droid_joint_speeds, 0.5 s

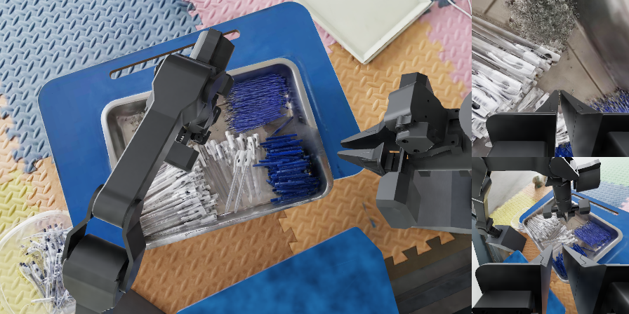R joints 1 70 73 -44 0 22, 169 -91 273, 37 67 -65, 70 -66 -29, 13. L joints 11 138 123 -76 0 -88, 330 73 38, -1 2 -100, 68 -73 -2, 2. Camera 137 81 761, 16 -7 -98, -38 -92 0

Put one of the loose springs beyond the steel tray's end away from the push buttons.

[0.00, 0.00, 0.00, 0.00, 0.00, 0.00, 0.84, 0.07, -0.06, 0.16, -0.21, -0.01, 0.09, 1.00]
